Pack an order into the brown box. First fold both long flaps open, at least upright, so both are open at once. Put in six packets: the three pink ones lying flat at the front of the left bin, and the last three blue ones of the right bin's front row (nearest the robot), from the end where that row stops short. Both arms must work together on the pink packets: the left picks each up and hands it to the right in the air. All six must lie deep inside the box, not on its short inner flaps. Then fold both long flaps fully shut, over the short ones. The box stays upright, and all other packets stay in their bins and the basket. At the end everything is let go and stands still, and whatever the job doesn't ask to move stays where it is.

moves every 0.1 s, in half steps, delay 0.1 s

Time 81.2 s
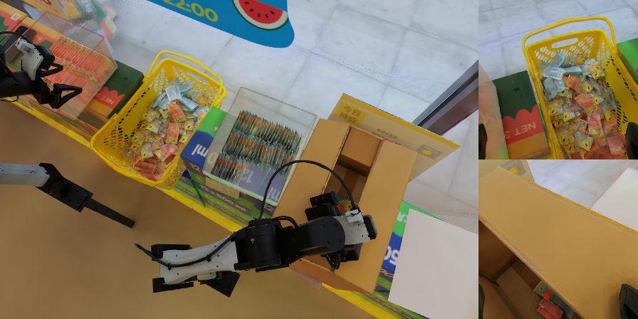C568 R560668281583546532529514405091 L388673379560559554567500425097

R385450594479480461492
R392456598489490467492
R402470597495500478492
R411480592500508484492
R424506573507518483492
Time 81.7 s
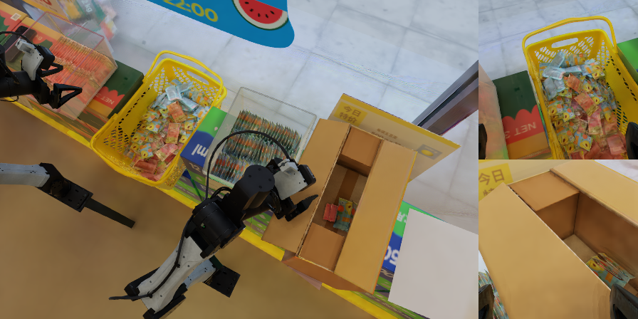C568 R534667306582541541546498411077 L388673379560559554567500425097

R436526558512524480492
R462558523515528478492
R481572490521530475492
R512562468520524478492
R535546467517516481492
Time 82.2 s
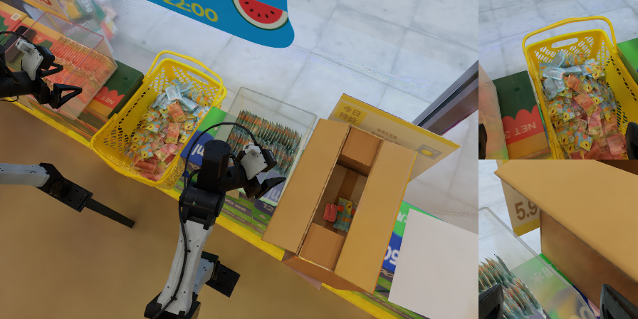C568 R526686314590531530532496405064 L388673379560559554567500425097

R559520479511506487492
R576506484503498494492
R559464500502488495492
R538432516500478496492
R521394525503478494492
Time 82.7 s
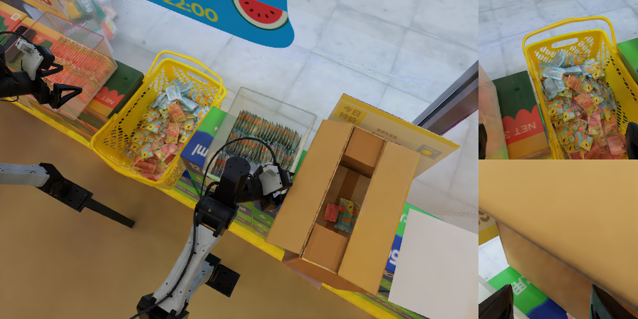C568 R540690307594529519521496402049 L388673379560559554567500425097

R511364524507480492492
R506350519512482489492
R509354513510486490492
R519364494509490491492
R527366483510490493492
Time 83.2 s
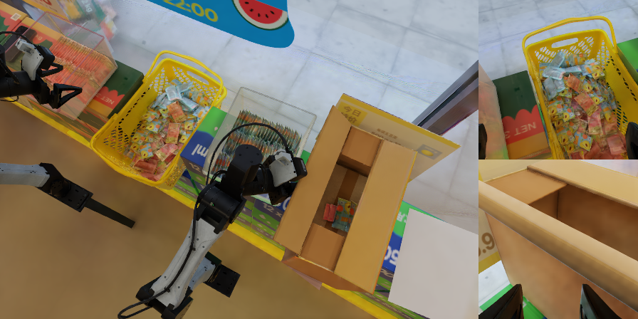C568 R543671306593531519521496402038 L388673379560559554567500425097

R540390465509488495492
R552406453510484497492
R553446451507480501492
R554476461505476504492
R544510481501472511492
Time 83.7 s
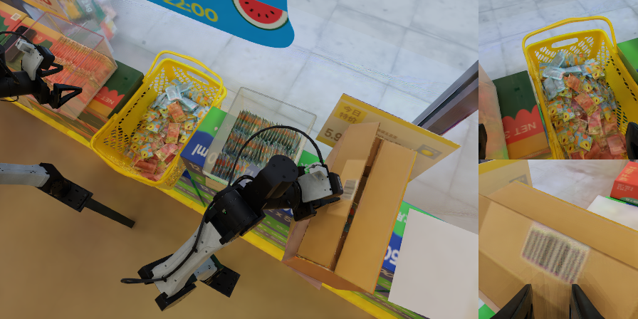C568 R556664290591539512514499401024 L388673379560559554567500425097

R539522492500470512492
R524514510501470506492
R515508519502472504492
R514510522501476502493
R518520520497480504494
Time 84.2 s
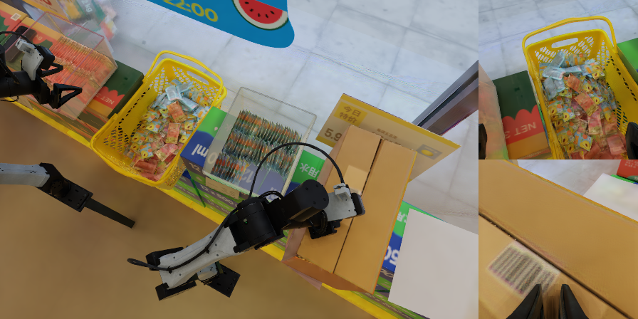C568 R561670285586547518519502402011 L388673379560559554567500425097

R517518518496484502495
R516518521496484502495
R517518518495486503495
R518518515494488501500
R505490513495486496516
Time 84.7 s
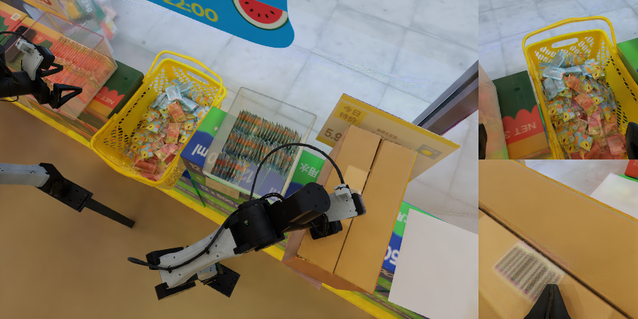C568 R561670286586547521522503402000 L388673379560559554567500425097

R491462512497482490516
R455432513501476481540
R423406522506470474534
R383396523510464465540
R357384518516460457537
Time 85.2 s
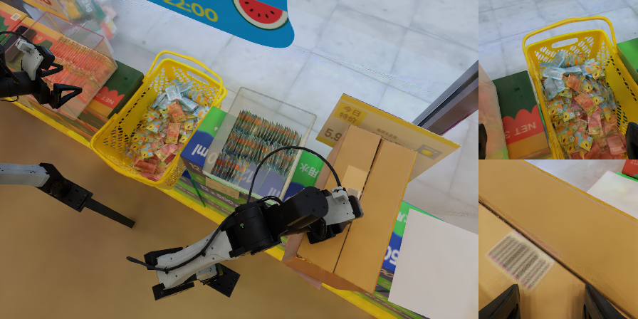C568 R553665284586545524527500404066 L388673379560559554567500425097

R364398515515464460540
R392422515511468466524
R439454522506474478509
R470468523503480485500
R481470524502482487500
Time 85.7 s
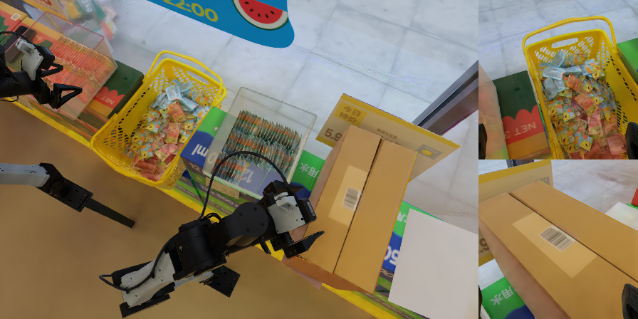C568 R538657283588533534535501406096 L388673379560559554567500425097

R482466521504484486500
R481464519503484485500
R481464519503484485500
R484468516502488487500
R487478509502492492500
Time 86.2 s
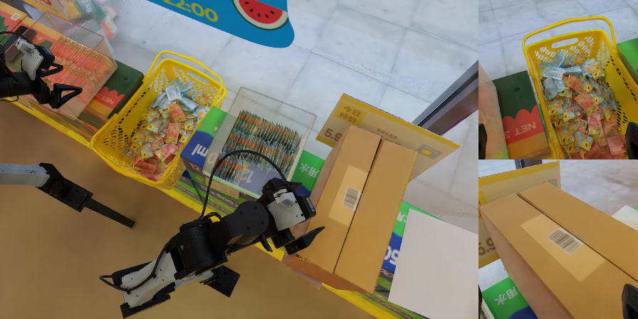C568 R537656285587531538540500408096 L388673379560559554567500425097

R490480503502496492500
R493482499503498494500
R494486497
R496492497
R499494498
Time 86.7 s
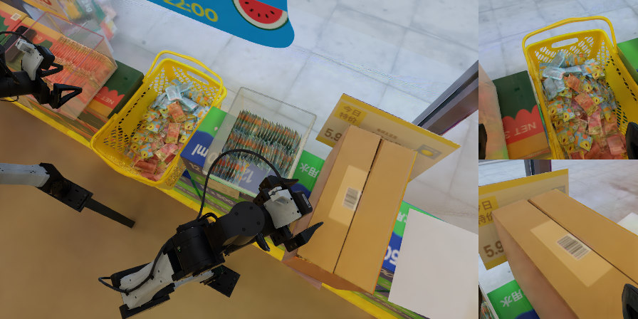C568 R536654286587528541543500410096 L388673379560559554567500425097

R501498497
hold
hold
hold
hold
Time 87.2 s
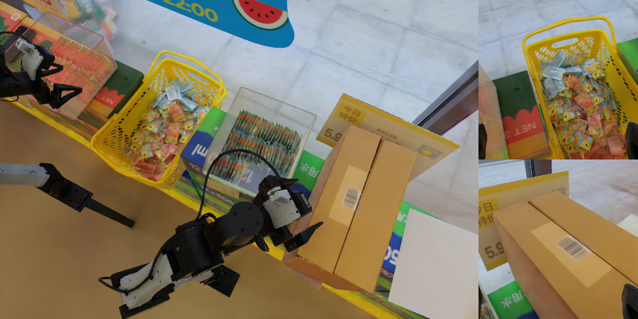C568 R536654286587528541543500410096 L388673379560559554567500425097

hold
hold
hold
hold
hold
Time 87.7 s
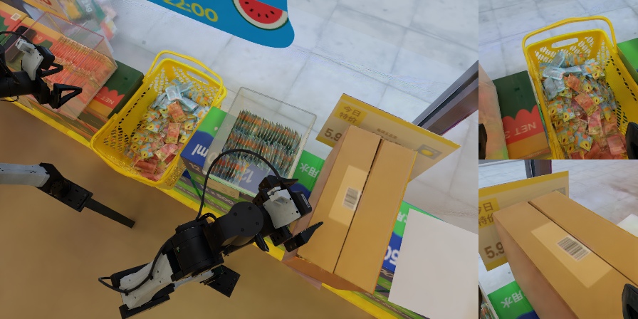C568 R536654286587528541543500410096 L388673379560559554567500425097

hold
hold
hold
hold
hold
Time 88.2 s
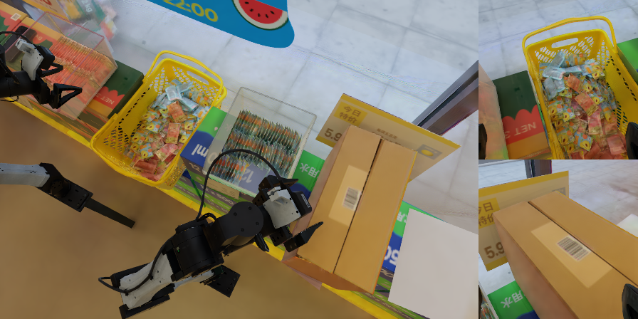C568 R536654286587528541543500410096 L388673379560559554567500425097

done
